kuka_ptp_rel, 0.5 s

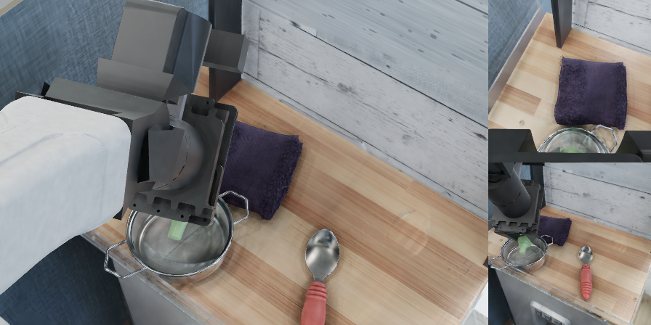R joints 21 69 35 -21 -1 -2, 247 95 41, 52 21 -83, 38 -92 1, 29. Camera 9 -160 588, 46 36 -81, 62 -79 0

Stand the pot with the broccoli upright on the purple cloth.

PTP_REL {A1 -0.37, A2 -0.06, A3 -0.13, A4 -0.01, A5 -0.35, A6 -0.12}
GRIP(43.5)
